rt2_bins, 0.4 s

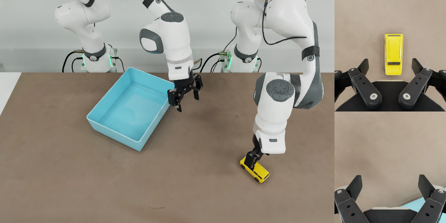R 470 64 127, 25 21 -94, 64 -77 0, 88. L 672 311 64, 13 10 -99, 64 -77 0, 88. Camera 1066 -26 893, -59 1 -80, 0 100 1

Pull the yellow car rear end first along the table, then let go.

0 128 130 124 128 128 128 0 128 128 128 128 128 128 0
